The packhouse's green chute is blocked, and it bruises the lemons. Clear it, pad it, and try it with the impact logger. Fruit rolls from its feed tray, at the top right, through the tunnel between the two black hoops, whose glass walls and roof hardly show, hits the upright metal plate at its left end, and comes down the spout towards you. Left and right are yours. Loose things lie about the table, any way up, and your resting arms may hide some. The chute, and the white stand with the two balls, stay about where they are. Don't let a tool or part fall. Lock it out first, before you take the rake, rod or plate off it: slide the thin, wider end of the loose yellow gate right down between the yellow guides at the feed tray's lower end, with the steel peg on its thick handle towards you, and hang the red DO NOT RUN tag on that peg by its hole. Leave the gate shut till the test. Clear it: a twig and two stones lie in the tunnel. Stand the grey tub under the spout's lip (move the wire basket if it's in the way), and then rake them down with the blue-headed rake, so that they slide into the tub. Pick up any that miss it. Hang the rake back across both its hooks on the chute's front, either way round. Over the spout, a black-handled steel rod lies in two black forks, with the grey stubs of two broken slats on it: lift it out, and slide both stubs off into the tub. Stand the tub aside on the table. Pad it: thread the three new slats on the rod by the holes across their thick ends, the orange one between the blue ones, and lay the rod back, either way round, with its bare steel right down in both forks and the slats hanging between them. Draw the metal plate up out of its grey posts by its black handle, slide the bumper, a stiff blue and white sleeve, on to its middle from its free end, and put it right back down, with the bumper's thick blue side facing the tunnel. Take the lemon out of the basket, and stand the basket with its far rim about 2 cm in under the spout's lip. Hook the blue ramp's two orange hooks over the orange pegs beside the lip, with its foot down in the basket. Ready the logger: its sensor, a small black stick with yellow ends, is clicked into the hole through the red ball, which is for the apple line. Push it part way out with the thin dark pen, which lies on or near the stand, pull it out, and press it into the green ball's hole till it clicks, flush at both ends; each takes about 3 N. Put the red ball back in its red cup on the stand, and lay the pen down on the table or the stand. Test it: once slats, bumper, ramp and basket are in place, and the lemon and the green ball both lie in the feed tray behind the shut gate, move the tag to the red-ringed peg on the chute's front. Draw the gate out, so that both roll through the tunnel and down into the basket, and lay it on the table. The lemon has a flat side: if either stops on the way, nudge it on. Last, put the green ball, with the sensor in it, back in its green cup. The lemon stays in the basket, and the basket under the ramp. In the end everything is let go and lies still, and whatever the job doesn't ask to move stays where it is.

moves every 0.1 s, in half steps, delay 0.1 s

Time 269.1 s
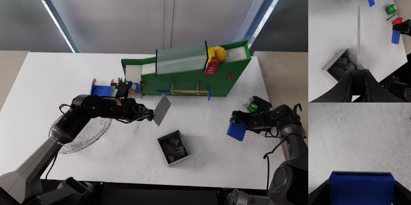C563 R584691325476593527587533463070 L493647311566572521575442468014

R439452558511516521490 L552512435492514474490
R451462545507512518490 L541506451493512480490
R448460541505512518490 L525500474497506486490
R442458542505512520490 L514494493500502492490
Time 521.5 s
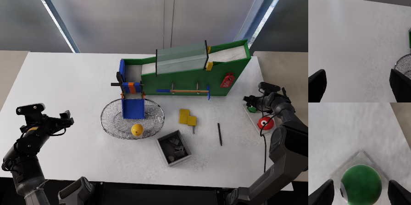C563 R619704353517591539591501458067 L406654317486564576599501517081

R488434461
R492456468
R499478478
R501494486
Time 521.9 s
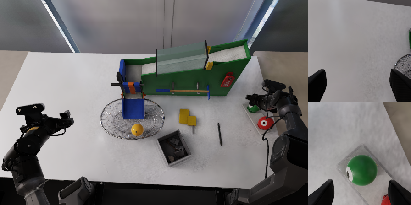C563 R617696349517591539591501459067 L406654317486564576599501517081

R503498488
R503498490
R503498490
R504498492
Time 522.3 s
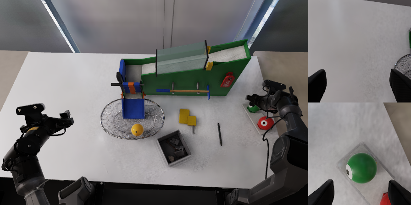C563 R617696349517591538591501458067 L406654317486564576599501517081

R502498496
hold
hold
hold
R506512506498488508512
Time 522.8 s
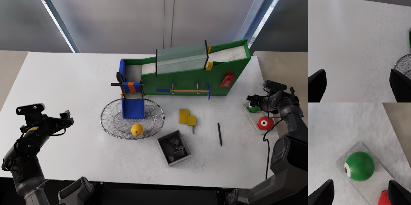C563 R618696348516591538591501458070 L406654317486564576599501517081

R511524509495474518512
R513532515494462526506
R511538519492458529500
R507542520494460528500
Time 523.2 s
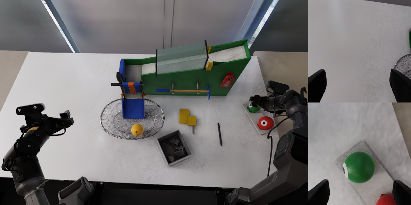C563 R620699349500593536595512470078 L406654317486564576599501517081

R503546520494462526500
R497546520497472518500
R491542521499484510500
R489536521500492504500
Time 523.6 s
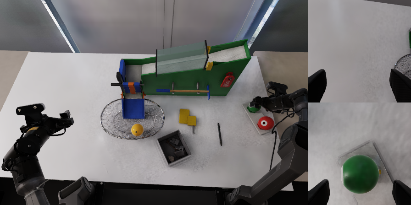C563 R620706351483593532596523484078 L406654317486564576599501517081

R491530519
R493522518
R493520520504496498500
R493520520504496498500
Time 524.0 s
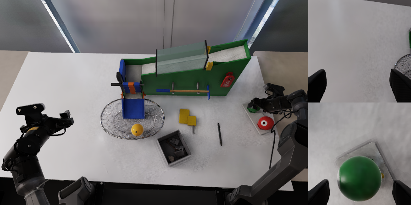C563 R619709351482593532596524484078 L406654317486564576599501517081

R493522520
R493526518
R493524518
R495518514
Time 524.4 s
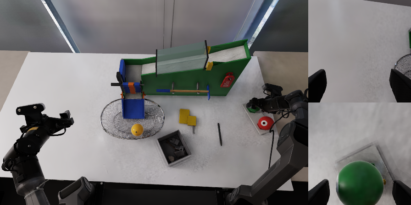C563 R619712353482593532596524484078 L406654317486564576599501517081

R495512514
R495508512
R497508512
R497508512502496498466
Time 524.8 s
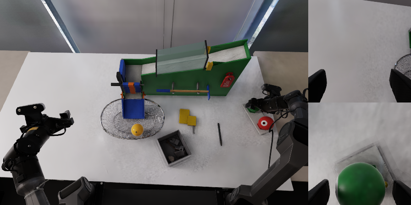C563 R619712353482593532596524484078 L406654317486564576599501517081

R497508512502496498466
R497506510502498498480
R498504508502498498489
R498504506502498500489
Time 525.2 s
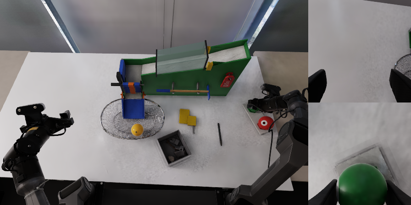C563 R619713354482593532596523486056 L406654317486564576599501517081

R498504504500500500489
R498504502
R498504500
R498504500
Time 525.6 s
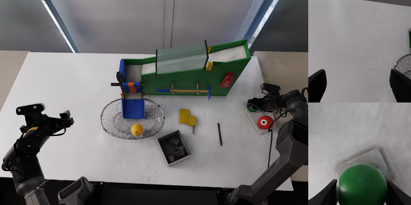C563 R619713354483593533596523486056 L406654317486564576599501517081

R500504498
hold
R500504498
hold
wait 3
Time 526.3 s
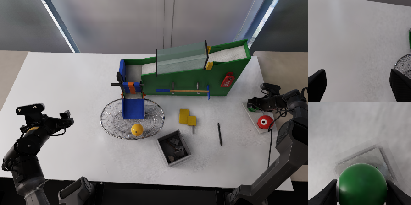C563 R619713355483593533596523486056 L406654317486564576599501517081

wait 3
R500502498500500500517
R500502498500500500517
R500500498500500500512
R502488500
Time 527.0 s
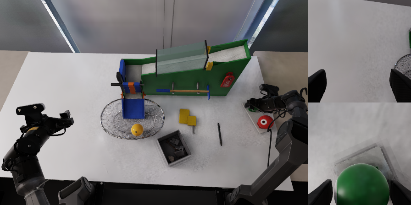C563 R618715354482593532596523486071 L406654317486564576599501517081

R502490500
R500490500
R505464490
R513440479
R516420469
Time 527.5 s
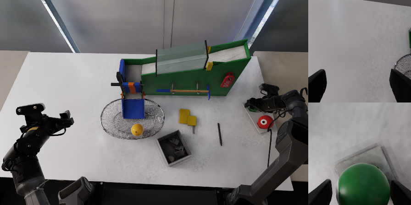C563 R618712354483593533596523486072 L406654317486564576599501517081

R520412459
R519410453
R519408451
R514434465
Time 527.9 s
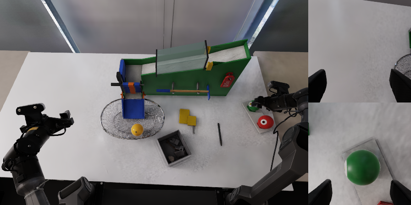C563 R621698348482593533596523486072 L406654317486564576599501517081

R511462479
R508480492
R506486496
R508486496
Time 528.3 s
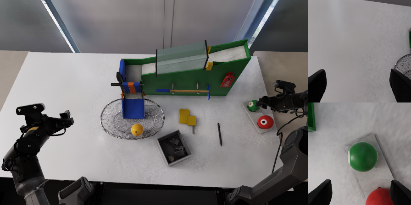C563 R621695346482593533596524486072 L406654317486564576599501517081

R508486496
R508488498
R504492498
R502496500
hold
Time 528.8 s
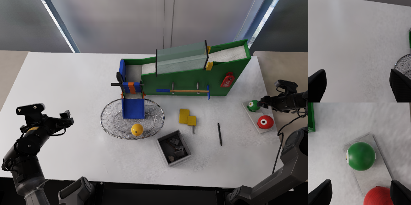C563 R622693346483593533596523486072 L406654317486564576599501517081

hold
hold
hold
hold
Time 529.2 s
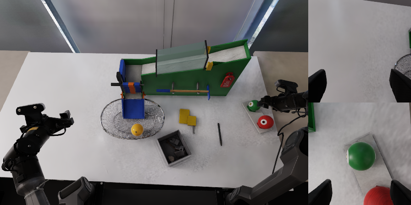C563 R622693346483593533596523486072 L406654317486564576599501517081

hold
hold
hold
hold
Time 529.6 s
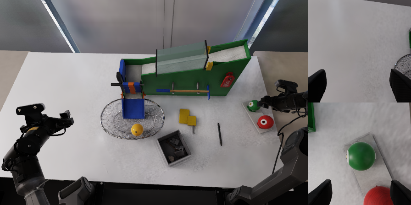C563 R622693346483593533596523486072 L406654317486564576599501517081

hold
hold
hold
hold
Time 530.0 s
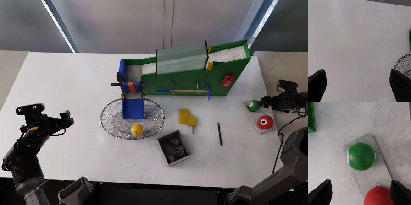C563 R622693346483593533596523486072 L406654317486564576599501517081

done
